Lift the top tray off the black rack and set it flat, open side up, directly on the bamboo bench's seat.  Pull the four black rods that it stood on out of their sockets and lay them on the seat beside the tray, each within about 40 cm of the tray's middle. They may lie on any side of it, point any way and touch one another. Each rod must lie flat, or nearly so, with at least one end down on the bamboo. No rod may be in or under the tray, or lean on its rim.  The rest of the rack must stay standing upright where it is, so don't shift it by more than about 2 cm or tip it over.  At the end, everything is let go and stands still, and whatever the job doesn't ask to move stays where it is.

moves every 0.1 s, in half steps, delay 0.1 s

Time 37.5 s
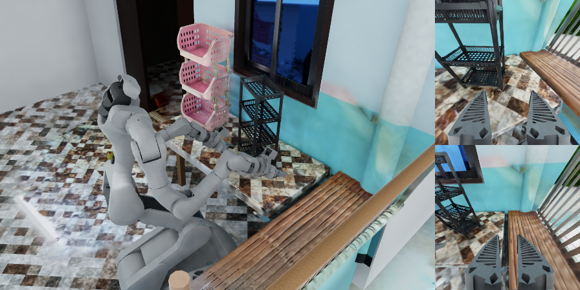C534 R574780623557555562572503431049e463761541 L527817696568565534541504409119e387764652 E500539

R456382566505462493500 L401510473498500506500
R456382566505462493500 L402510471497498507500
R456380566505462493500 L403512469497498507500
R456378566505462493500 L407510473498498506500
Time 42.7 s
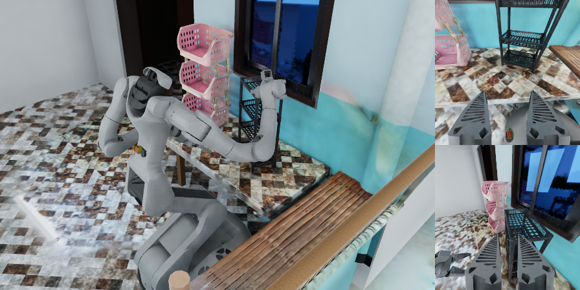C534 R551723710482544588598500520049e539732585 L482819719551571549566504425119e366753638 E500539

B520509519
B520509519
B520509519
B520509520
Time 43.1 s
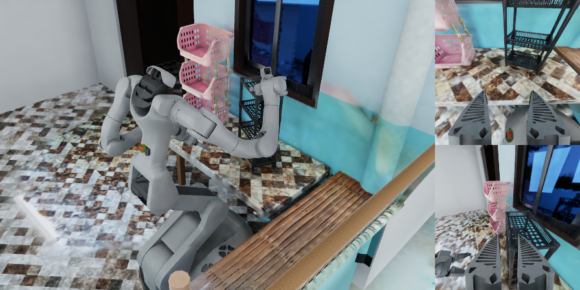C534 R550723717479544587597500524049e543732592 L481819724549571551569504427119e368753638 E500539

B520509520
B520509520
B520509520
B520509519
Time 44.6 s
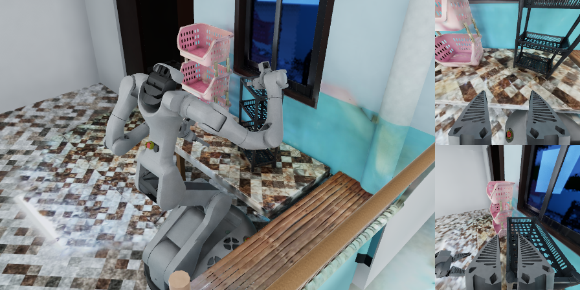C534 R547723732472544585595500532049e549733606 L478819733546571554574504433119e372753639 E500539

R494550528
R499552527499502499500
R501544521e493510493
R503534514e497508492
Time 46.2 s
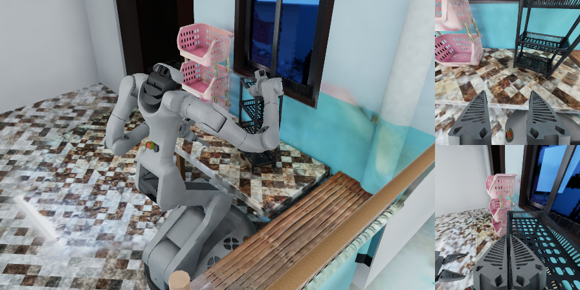C534 R544737739472545585595500532006e546736606 L478819733546571554574504433119e372753639 E500539

R504460501e520474508
R501446501e524468510
R503456500
R501464501
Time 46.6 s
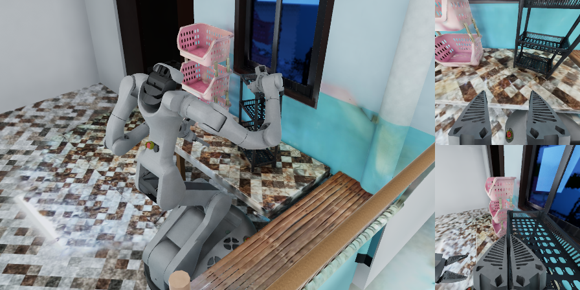C534 R545730739473545585595500531006e548733608 L478819733546571554574504433119e372753639 E500539

R499476501
R499484501
R497490500
R497492500
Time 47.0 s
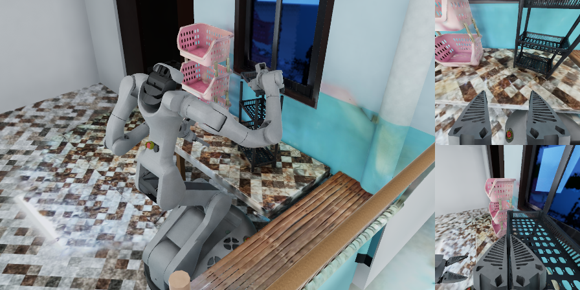C534 R545728739473545585595499531006e549731609 L478819733546571554574504433119e372753639 E500539

R497492500
R499490501
R499492501
R500496500
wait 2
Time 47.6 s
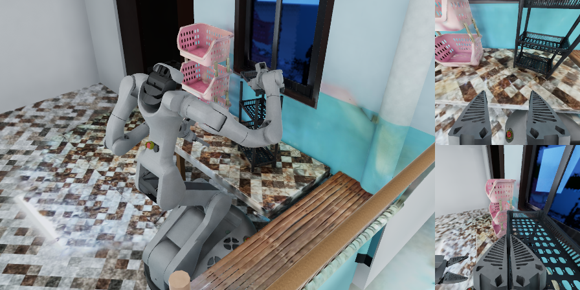C534 R545727739472545585595499531006e549732608 L478819733546571554574504433119e372753639 E500539

hold
R510496476500506500494
R520496455500512500494
R531504421499522499494
R539506395497530500494
R539512378496534501494
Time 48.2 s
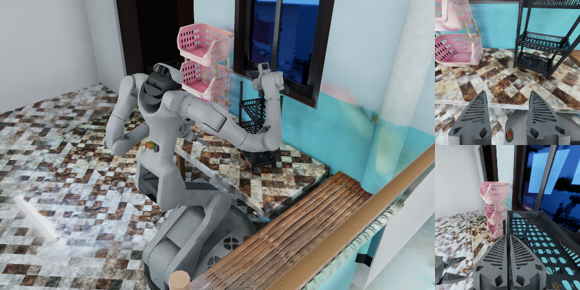C534 R550723727483543589598500519006e549734600 L478819733545571554574504433119e372753639 E500539

R563508360496542499494e532494360
R575508337494550497494e518498349
R577510323494552497494e502500339
R580524315494554497494e483502322
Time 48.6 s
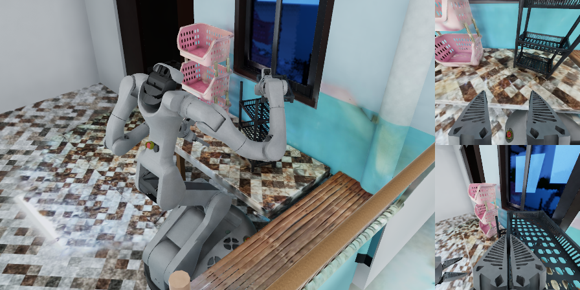C534 R560721708503542591600500496006e551735580 L478819733545571554574504433119e372753639 E500539

R580542317493554499494e460506319
R566580349490544501494e433526352
R552598383492532503494
R552610405494526503494
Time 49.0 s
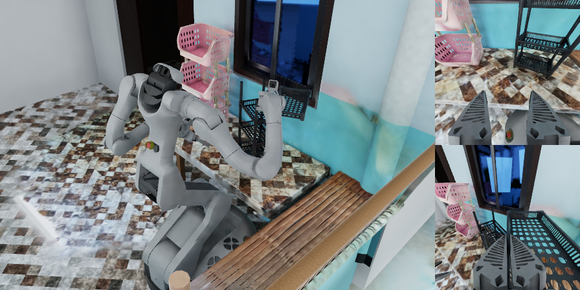C534 R576727678533543584593498464006e540740554 L478819733545571554574504433119e372753639 E500539

R547622419496522504494e384562435
R539630435497518506494e381536415
R540636446497514503494
R538638456497512503494
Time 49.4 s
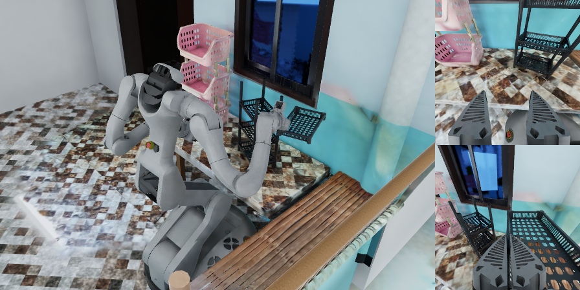C534 R588749665545543578587498451006e520749542 L478819733545571554574504433119e372753639 E500539

R535642462497510506494
R540640463499510504494
R544636462499512501494
R547634462499512501494
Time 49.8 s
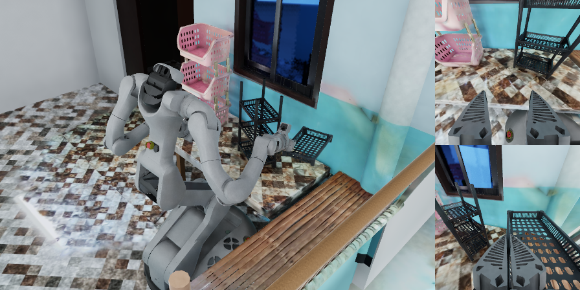C534 R597776658550544574583499445006e506750534 L478819733545571554574504433119e372753639 E500539

R548632463499512501494
R548630463499512501494
R548626466500510500494e476528533
R554620469501510499494e482532544
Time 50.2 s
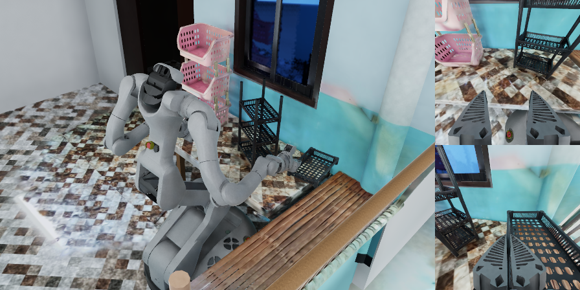C534 R607802651555545570579499439006e501753537 L478819733545571554574504433119e372753639 E500539

R552622470501512501494
R552620470500512500494
R551620472501510499494
R544616476501510499494
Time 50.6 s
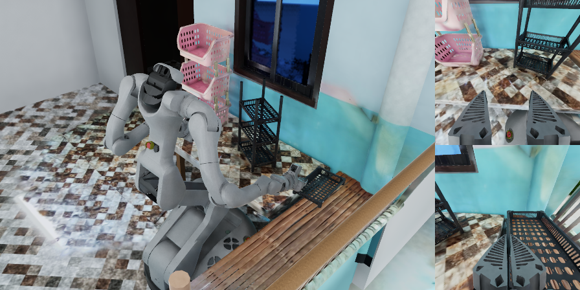C534 R617828644560545566574500433006e500758547 L478819733545571554574504433119e372753639 E500539

R538612479500510497494
R527592490501508499494
R518576496
R510554501500502500494
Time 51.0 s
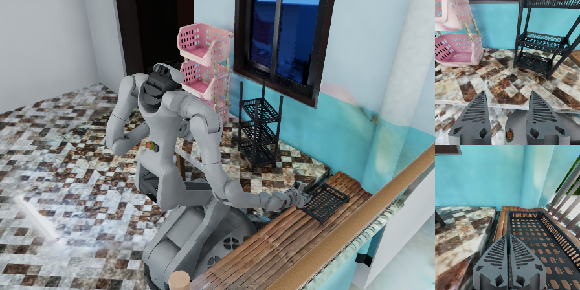C534 R623848640564545562569500428006e504762560 L478819733545571554574504433119e372753639 E500539

R506540503
R501528507499502499494
R500522506
R497516506
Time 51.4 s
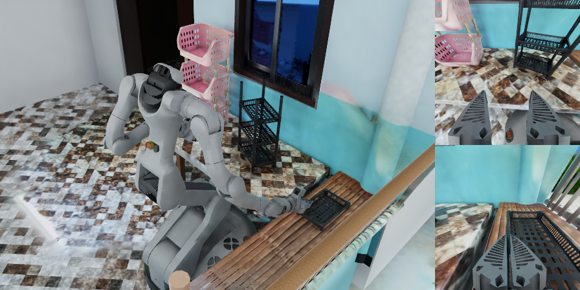C534 R625855639566545560568499426006e507763568 L478819733545571554574504433119e372753639 E500539

R497512506
R494508508500498500534
R494504508500498500534
R493502507500498500524
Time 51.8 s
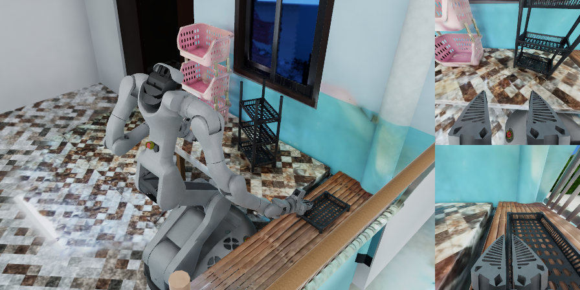C534 R625856639567545560567499426035e508763570 L478819733545571554574504433119e372753639 E500539

R493504507
R493504507
R493502507
R494502506
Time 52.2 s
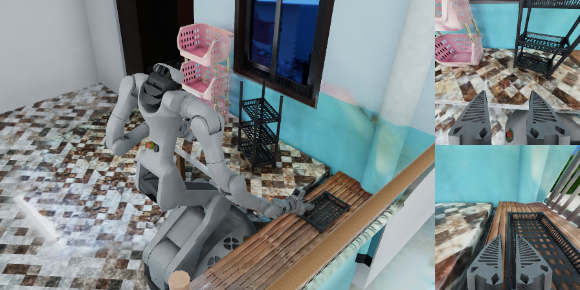C534 R625856639566544560567499426038e508763571 L478819733545571554574504433119e372753639 E500539

R496502504
R497504500
hold
hold
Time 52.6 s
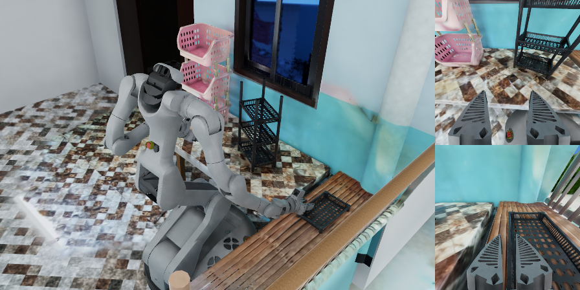C534 R624856640566545560568499426038e507763569 L478819733545571554574504433119e372753639 E500539

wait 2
R496472504
R493448507501498499500
R479418507503498497512
R466398514503498497511
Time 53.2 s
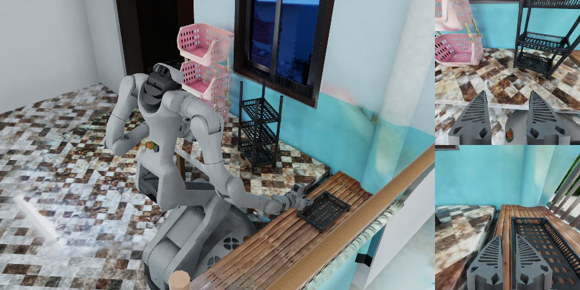C534 R623846643566543562569499428044e503763562 L478819733545571554574504433119e372753639 E500539

R442394533506494497506
R428400544507494496500
R421406551508494494500
R418408557510494493500
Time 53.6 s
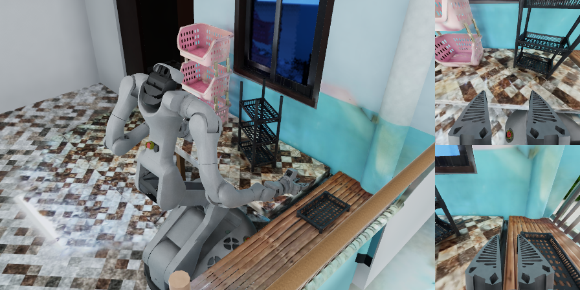C534 R611823653565536567572500431049e493761550 L478819733545571554574504433119e372753639 E500539

R414412561510492493500
R414412561508492494500
R417410561507492493500
R417408564508492492500e456494493
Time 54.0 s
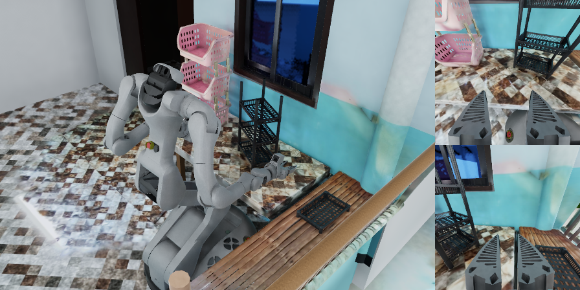C534 R594804667562528573576500435049e485759545 L478819733545571554574504433119e372753639 E500539

R418408562510492493500e459496499
R418408562511492494500
R419406561510492493500
R421408562508494492500
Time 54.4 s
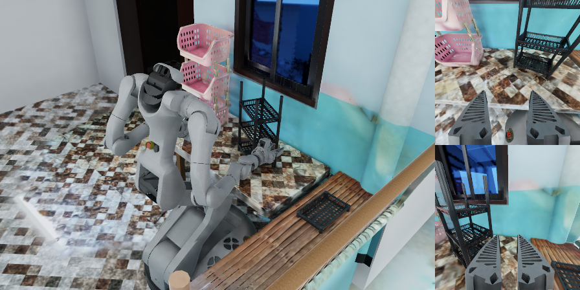C534 R577785681558518579581500441049e479758545 L478819733545571554574504433119e372753639 E500539

R422408564508494492500
R424406565510492493500
R427406565510492493500
R427410565510494493500
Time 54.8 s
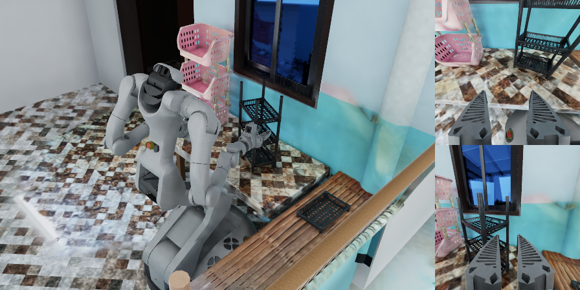C534 R559767694554510584584499446049e476759547 L478819733545571554574504433119e372753639 E500539

R438424557510494493500
R451438547508494494500
R468458533506496497500
R477470523e492504520
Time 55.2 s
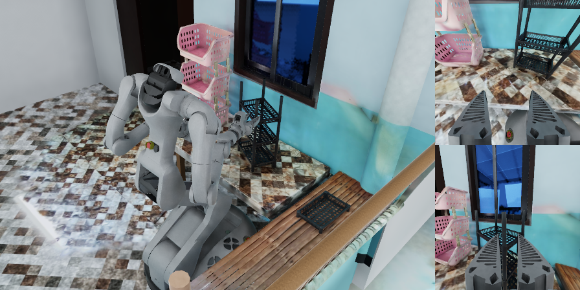C534 R547755704550504587587499450049e475760552 L478819733545571554574504433119e372753639 E500539

R492484511e490502513
R500494503
hold
hold
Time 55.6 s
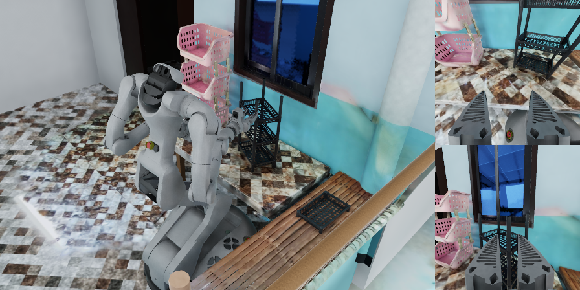C534 R546753706550503586587499450049e475761555 L478819733545571554574504433119e372753639 E500539

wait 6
R513500518
R526502540501500499500
R530504547
R524502547
R517500537
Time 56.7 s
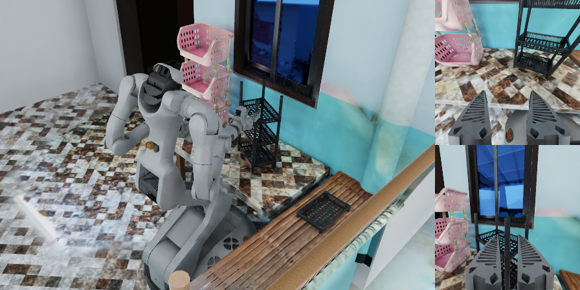C534 R552754713551502586586498449049e478763561 L478819733545571554574504433119e372753639 E500539

R510502527
R504504518500498500491
R503506514500498500491
R500504508501500501460
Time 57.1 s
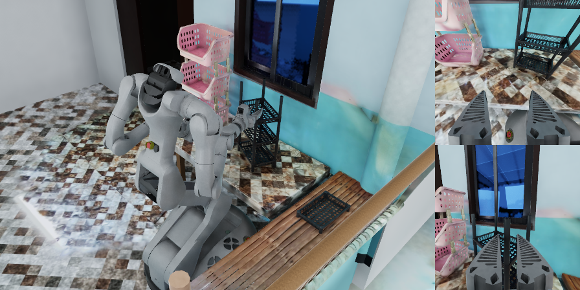C534 R554754717551502586586498449039e480764566 L478819733545571554574504433119e372753639 E500539

R497500506501500501461
R497502503500500503482
R500502500500500500485
R500502500500500500485
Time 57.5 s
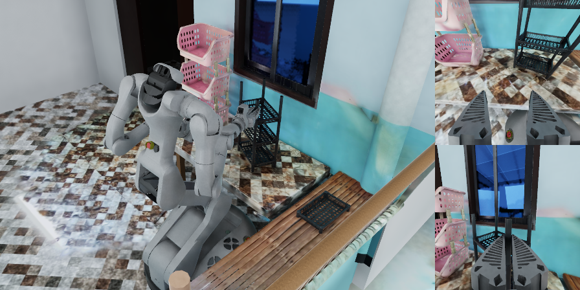C534 R554754718551502586586499449016e480764567 L478819733545571554574504433119e372753639 E500539

R500502500500498500485
R500480500
R500458500
R500450500
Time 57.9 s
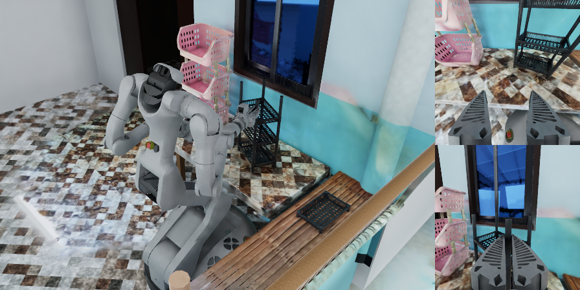C534 R553750718550502586586498450016e481765567 L478819733545571554574504433119e372753639 E500539

R501458501
R503476500
R503490500
hold
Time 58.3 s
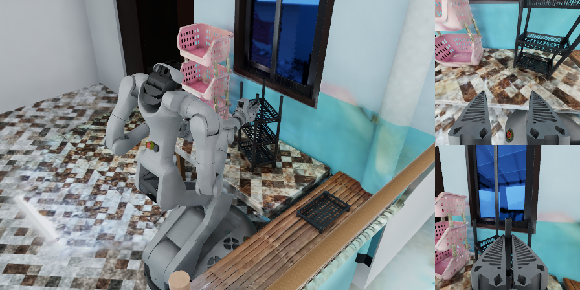C534 R553745718550502586586498450016e481765568 L478819733545571554574504433119e372753639 E500539

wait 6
R508506475497502503490
R517516452494504506490
R525538421487504510490
R532554400482504513490
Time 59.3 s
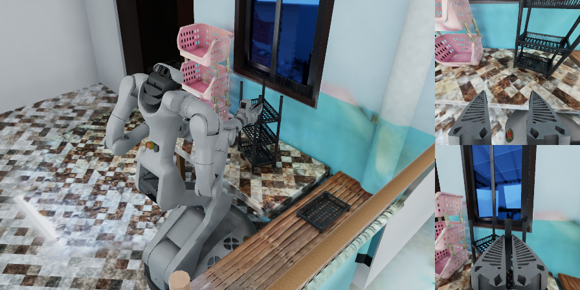C534 R559747709552507585585500447016e480764564 L478819733545571554574504433119e372753639 E500539

R534566384477504514490
R531574381476504516490
R531582384475506517490
R530588385475506517490
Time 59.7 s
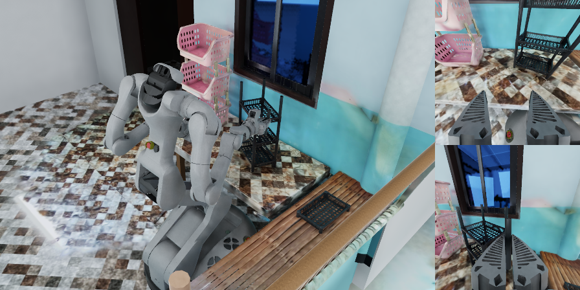C534 R568759685555525580583500444016e478761554 L478819733545571554574504433119e372753639 E500539

R530590388475504520490
R531592390475504520490
R532592391475504520490
R532592391473504521490
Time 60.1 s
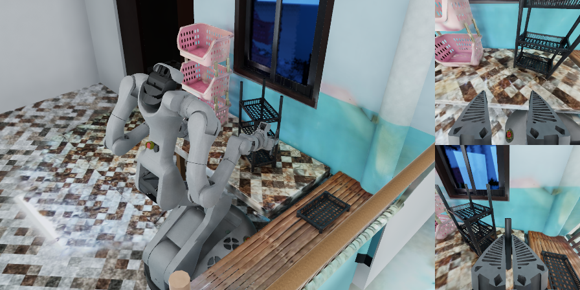C534 R576775663553545572581500441016e480760549 L478819733545571554574504433119e372753639 E500539

R534596390472506523490
R535590394473506521490
R537588392472504523490
R538588391472504523490
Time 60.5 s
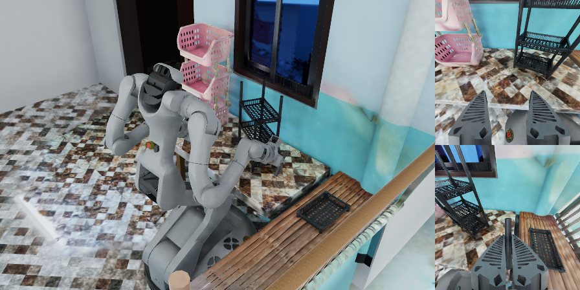C534 R584794641546566559578501437016e489759546 L478819733545571554574504433119e372753639 E500539

R541586391472506523490
R541586391470506524490
R552584380468506524490e617434436
R556584375466508523490
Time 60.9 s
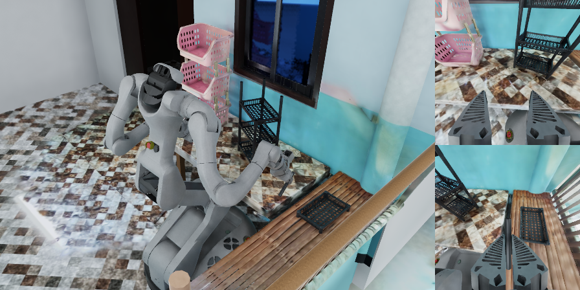C534 R590811621533584544576504435016e507752539 L478819733545571554574504433119e372753639 E500539

R559580375466508523490
R549582383468506527490e606432493
R555578380466508526490
R562572381468508524490
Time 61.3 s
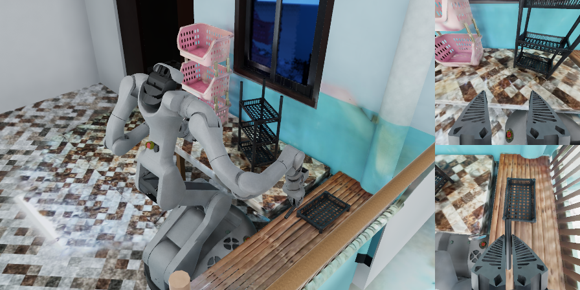C534 R597830598516596522572504430016e527740537 L478819733545571554574504433119e372753639 E500539

R563572394470508521490e599442545
R573568407473508516490e589462566
R573558438483508509490
R568554463489506503490
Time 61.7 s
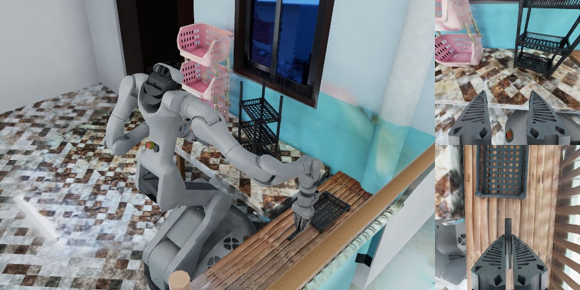C534 R603848577500600501569501428016e542735547 L478819733545571554574504433119e372753639 E500539

R545542494496504501490
R525536506
R516528501499500499490
R507526496
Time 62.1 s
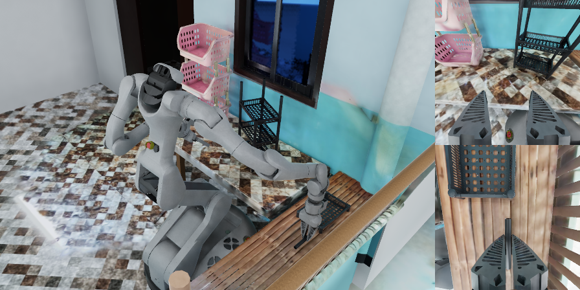C534 R608857576499600499568500426016e546737558 L478819733545571554574504433119e372753639 E500539

R506518497497500500490
R506512494
R506506494500500500521
R504504493500500500521
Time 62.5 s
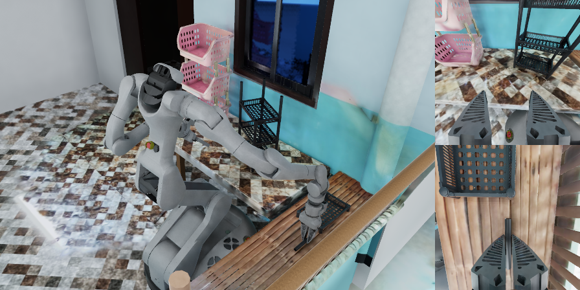C534 R608859577498600499567501426018e546738561 L478819733545571554574504433119e372753639 E500539

R504502493497500500518
R503502494
R501502493e504492493
R500502489e504492490
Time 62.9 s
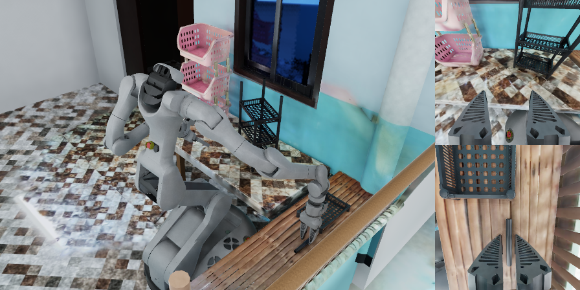C534 R607860576496600498568501426035e547738562 L478819733545571554574504433119e372753639 E500539

R516494496
hold
hold
hold
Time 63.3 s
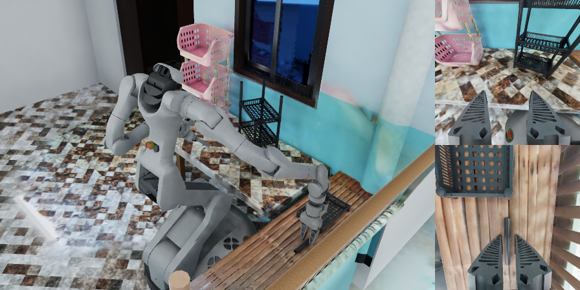C534 R609859576498600498567500426035e547738562 L478819733545571554574504433119e372753639 E500539

hold
hold
hold
hold
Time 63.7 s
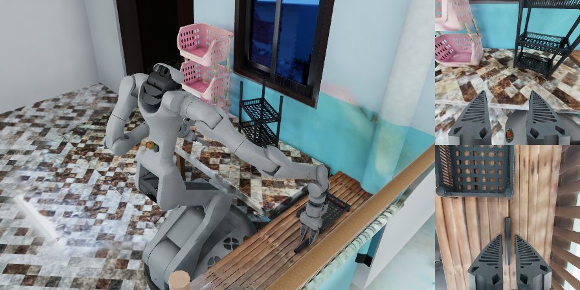C534 R609859576498600498567500426035e547737561 L478819733545571554574504433119e372753639 E500539

hold
R499476504503500497500
R497452508504498496500
R486424514506496492515
R480404528510498487515
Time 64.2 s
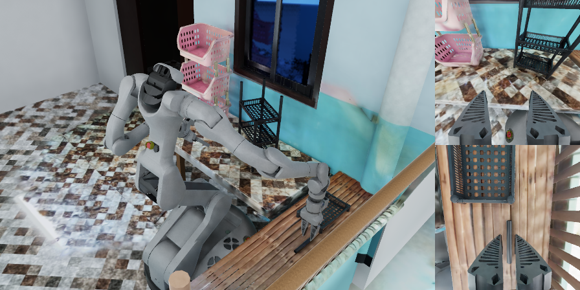C534 R611849582503600504567501426042e546733552 L478819733545571554574504433119e372753639 E500539

R465410544516494482508
R455426559520492477500
R446442576524492473500e431466397
R441450585525494472500e412500415
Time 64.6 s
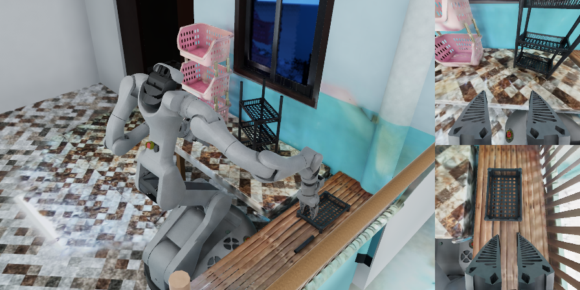C534 R611828598522595521569501427049e537727534 L478819733545571554574504433119e372753639 E500539

R432454596528494472500e401530432
R429460599528494475500
R452448605530496473500
R465434612531496472500
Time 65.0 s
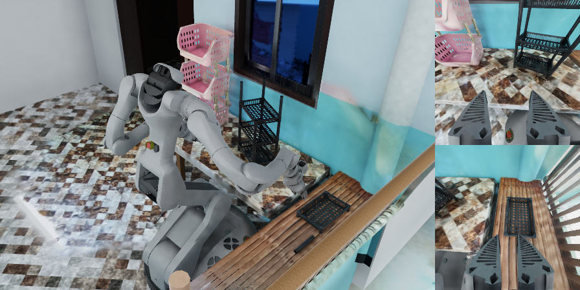C534 R601816620540582541572500430049e522730524 L478819733545571554574504433119e372753639 E500539

R469428613528496472500
R466430616528496475500
R473424617528498475500e462544518
R479416620528498475500e470548530
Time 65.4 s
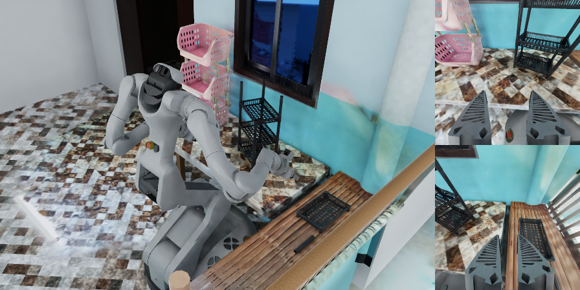C534 R594803642553564556573499432049e513737524 L478819733545571554574504433119e372753639 E500539

R482412623527498476500
R486410622525498477500
R486408622524498479500
R486406622523498477500
